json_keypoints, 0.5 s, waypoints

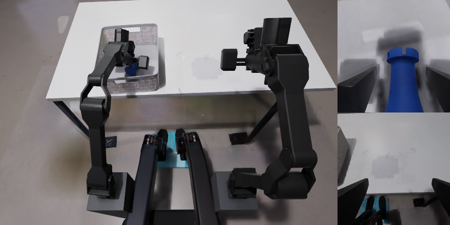R 352 -247 275, 78 2 -62, 1 -100 -2, 86. L 577 183 23, 54 -10 -83, -18 -98 0, 66. Camera -130 -9 748, 51 2 -86, 0 -100 -2
{"right": {"points": [258.0, -248.7, 350.3, 351.4, -193.7, 276.2, 352.2, -299.7, 274.5]}, "left": {"points": [511.4, 195.5, 123.4, 568.7, 140.7, 23.6, 584.4, 225.1, 23.2]}}

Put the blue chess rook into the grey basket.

{"right": {"points": [257.9, -248.5, 350.0, 351.4, -193.7, 276.1, 352.1, -299.7, 274.4]}, "left": {"points": [433.6, 204.2, 222.0, 491.2, 149.7, 122.3, 506.9, 233.9, 122.1]}}
